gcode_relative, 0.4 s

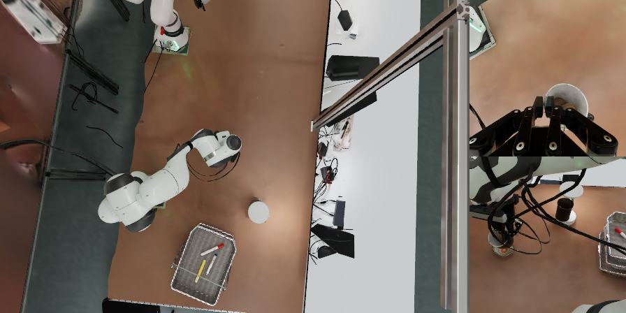R 400 266 161, -27 -3 -96, 37 92 -13, 4. Camera 498 129 1531, -1 10 -100, 99 11 0

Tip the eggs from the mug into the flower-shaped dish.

G91 G1 X45.4 Y-30.1 Z-10.1 A-5.0 B-4.8 C3.1 S0.5
